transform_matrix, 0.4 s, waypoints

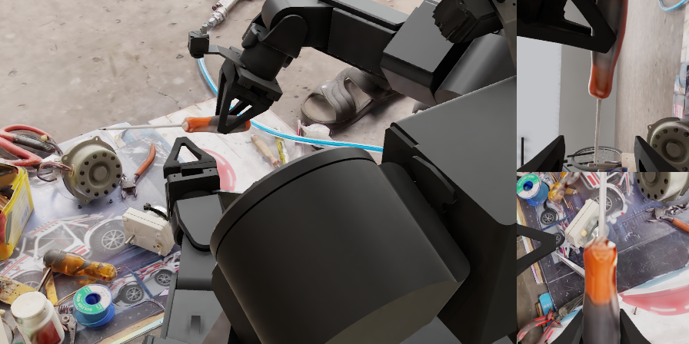R 576 -14 170, 3 56 -83, 93 -31 -17, 22. L 537 67 167, 96 -28 7, 7 -2 -100, 49. Camera -296 421 945, 65 -37 -67, -49 -87 0
right matrix: 0.355 0.934 0.034 0.576 0.765 -0.311 0.563 -0.014 0.537 -0.174 -0.825 0.170; gripper: 0.022
left matrix: -0.284 0.068 0.956 0.537 -0.959 -0.022 -0.283 0.067 0.001 -0.997 0.072 0.167; gripper: 0.049

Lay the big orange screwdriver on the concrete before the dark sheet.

right matrix: 0.348 0.937 0.038 0.577 0.767 -0.308 0.563 -0.012 0.539 -0.167 -0.826 0.173; gripper: 0.000
left matrix: -0.318 0.114 0.941 0.543 -0.944 0.060 -0.326 0.049 -0.094 -0.992 0.088 0.167
